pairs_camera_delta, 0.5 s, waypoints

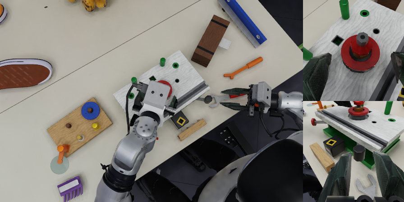R 203 -8 698, -96 -9 28, 16 -96 25, 27. L 24 -21 681, 26 -58 77, 94 32 -7, 71. Camera 771, 1 -25 -97

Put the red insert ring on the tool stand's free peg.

R: position x=+0 y=+0 z=+0 grip=+1 | L: position x=+5 y=-7 z=+22 rotation rx=+0.0 ry=-0.3 rz=-0.5 grip=+1
